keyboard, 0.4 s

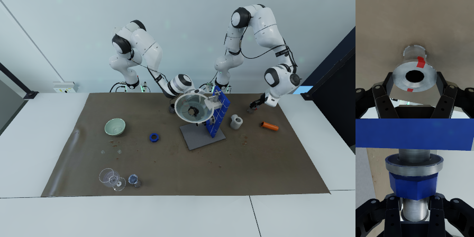R 166 721 496, 33 26 -91, 8 -97 -25, 37. L 600 807 716, -11 95 29, -93 1 -37, 72. Camera 878, 2 81 59, 100 -2 0

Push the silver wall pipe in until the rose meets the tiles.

R> x37 L> x40
